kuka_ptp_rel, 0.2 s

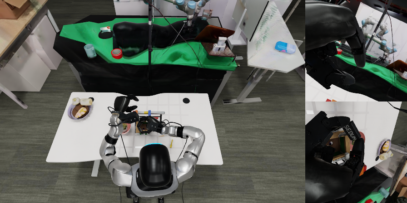R joints -75 -48 90 -11 63 6 -30, 285 61 226, -32 82 -47, 89 43 16, 34, tips -9 66 128, -1 109 126, -44 50 62. L joints -49 38 -12 -17 17 37 -20, 371 71 379, 35 -67 -66, -69 28 -66, 24, tips -14 -72 125, -14 -105 125, -52 -47 58. Camera -146 11 1138, 57 -3 -82, -7 -100 -1

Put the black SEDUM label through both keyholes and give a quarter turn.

R: GRIP(0.5)
L: PTP_REL {A1 5.57, A2 2.57, A3 0.97, A4 0.65, A5 -1.93, A6 -12.44, A7 0.30}
L: GRIP(20.3)
